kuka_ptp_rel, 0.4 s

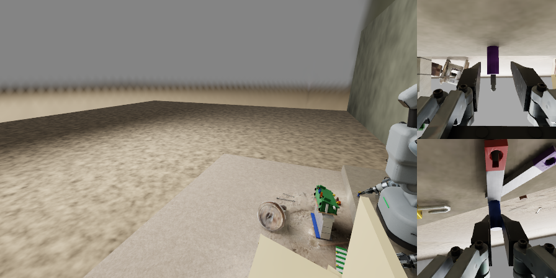R joints -115 68 34 78 -137 -23 7, 115 -438 141, 77 -16 -62, 31 94 13, 13. L joints 110 -74 -40 -60 154 42 -20, 97 422 130, 87 4 -50, -4 100 0, 32. Camera 602 1836 1219, 44 -86 -28, -89 -45 0

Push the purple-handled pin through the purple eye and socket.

R: GRIP(0.0)
L: PTP_REL {A1 -1.35, A2 0.23, A3 0.55, A4 0.88, A5 0.05, A6 -0.35, A7 0.36}
L: GRIP(30.9)
